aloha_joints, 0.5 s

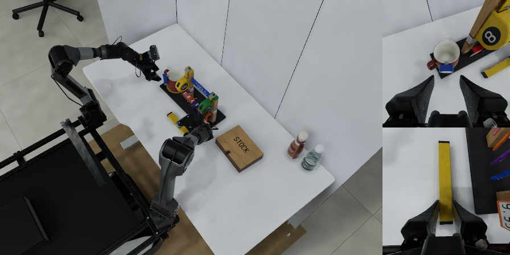R joints 27 104 -54 45 38 -103, 284 -75 19, 5 50 -86, 100 3 8, 28. L joints -8 73 -48 -15 34 26, 318 233 126, 53 -22 -82, -39 -92 -1, 55. Camera -151 -672 1291, 31 42 -85, 81 -59 0
[-0.137, 1.272, -0.835, -0.264, 0.601, 0.449, 0.55, 0.464, 1.812, -0.947, 0.780, 0.666, -1.799, 0.28]

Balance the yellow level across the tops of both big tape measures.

[-0.136, 1.272, -0.835, -0.264, 0.602, 0.449, 0.56, 0.506, 1.665, -0.941, 0.696, 0.761, -1.521, 0.00]
